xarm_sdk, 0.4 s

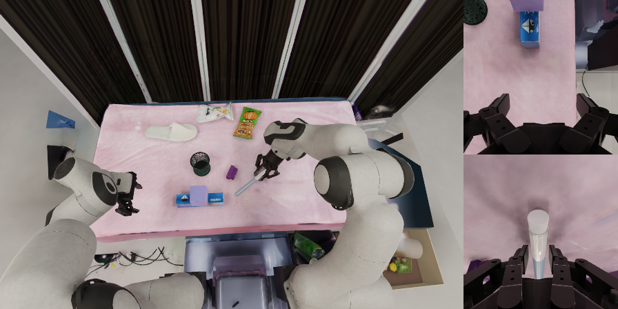R 466 -113 25, -38 52 -76, -81 -58 0, 28. L 335 392 184, 0 -26 -97, -100 2 0, 85. Camera 60 45 1087, 44 -3 -90, -6 -100 0
right.set_servo_cartesian([465.8, -113.5, 24.7, 180.0, 40.2, -54.4])
right.set_gripper_position(277)
left.set_servo_cartesian([334.9, 392.1, 184.3, 180.0, -15.1, -91.0])
left.set_gripper_position(848)

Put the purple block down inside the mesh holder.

right.set_servo_cartesian([470.5, -117.3, 45.5, 179.8, 40.3, -54.3])
right.set_gripper_position(467)
left.set_servo_cartesian([334.9, 392.1, 184.3, 180.0, -15.0, -90.9])
left.set_gripper_position(849)
